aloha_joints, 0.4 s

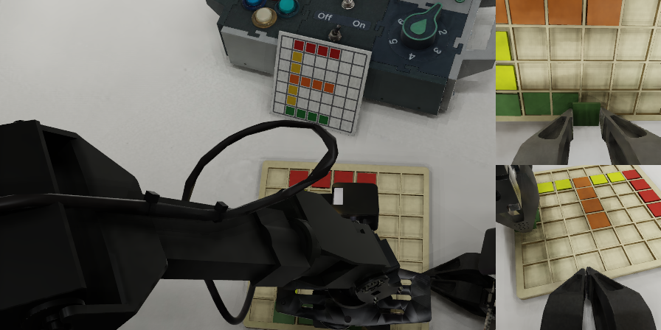R joints 9 43 67 -54 -67 -21, 190 -93 18, 23 81 -54, 96 -28 -1, 0. L joints -64 23 34 2 34 -63, 143 -2 30, -1 1 -100, -5 -100 -1, 22. Camera 0 4 729, 42 16 -89, 7 -99 -14
[-1.111, 0.393, 0.595, 0.032, 0.587, -1.097, 0.32, 0.162, 0.756, 1.174, -0.939, -1.171, -0.363, 0.00]

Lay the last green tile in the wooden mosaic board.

[-1.113, 0.434, 0.562, 0.029, 0.572, -1.098, 0.18, 0.167, 0.755, 1.172, -0.930, -1.156, -0.357, 0.00]
